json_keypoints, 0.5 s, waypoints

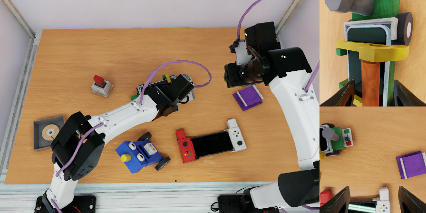R 372 -243 242, 41 7 -91, 16 -99 0, 52. L 389 -35 87, 60 -4 -80, -78 -26 -57, 42. Camera 0 -3 863, 40 -1 -92, -1 -100 1
{"right": {"points": [322.9, -251.7, 351.5, 366.3, -207.4, 242.6, 378.1, -278.7, 242.3]}, "left": {"points": [316.8, -30.0, 182.7, 364.3, -43.2, 69.0, 412.7, -27.1, 104.2]}}

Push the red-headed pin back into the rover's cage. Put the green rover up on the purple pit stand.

{"right": {"points": [324.4, -249.4, 349.8, 367.6, -205.1, 240.9, 379.5, -275.7, 240.4]}, "left": {"points": [301.6, 17.5, 267.2, 348.5, -18.2, 160.1, 386.8, -3.1, 182.0]}}
